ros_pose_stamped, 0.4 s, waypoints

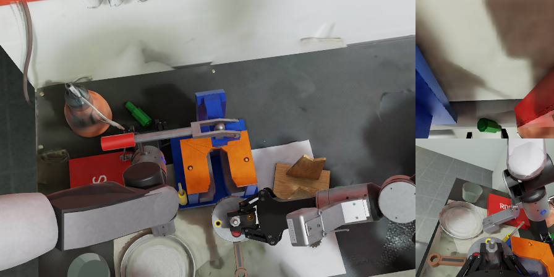R 315 -49 149, 10 90 -43, 96 4 29, 16. L 550 92 37, 73 5 -68, -6 100 0, 45. Camera 170 21 918, 36 -6 -93, -15 -99 0
right_pose: {position: {x: 0.3153, y: -0.0493, z: 0.1488}, orientation: {x: -0.528, y: -0.660, z: -0.451, w: 0.286}}
right_gripper: {position: 0.0160}
left_pose: {position: {x: 0.5503, y: 0.0917, z: 0.0366}, orientation: {x: -0.028, y: 0.916, z: 0.014, w: 0.399}}
left_gripper: {position: 0.0453}

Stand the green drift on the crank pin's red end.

right_pose: {position: {x: 0.3413, y: -0.0430, z: 0.1337}, orientation: {x: -0.590, y: -0.591, z: -0.391, w: 0.387}}
right_gripper: {position: 0.0002}
left_pose: {position: {x: 0.5490, y: 0.0922, z: 0.0355}, orientation: {x: -0.030, y: 0.918, z: 0.014, w: 0.396}}
left_gripper: {position: 0.0447}
